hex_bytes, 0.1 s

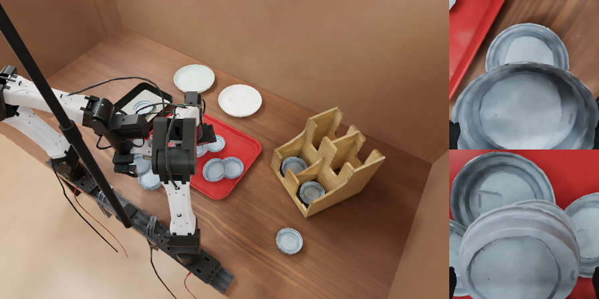R -108 903 671, 0 96 27, 97 -7 25, 95. L -293 854 554, 18 98 -1, -4 0 -100, 88. Camera 965, 0 81 58, 100 0 0

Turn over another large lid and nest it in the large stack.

7FC8038388008008000008008008008008008001E6
